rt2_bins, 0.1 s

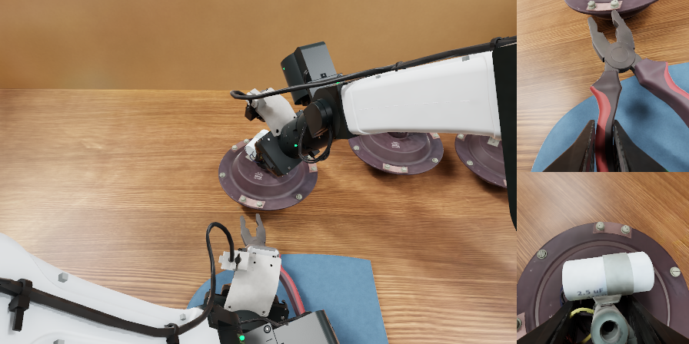R 442 0 88, 42 45 -79, 75 -67 2, 38. L 214 35 44, 80 9 -59, -4 -98 -20, 15. Camera 1 -1 531, 67 3 -74, 3 -100 -1

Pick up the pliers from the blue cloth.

0 128 128 128 128 128 128 180 128 128 128 128 128 128 255
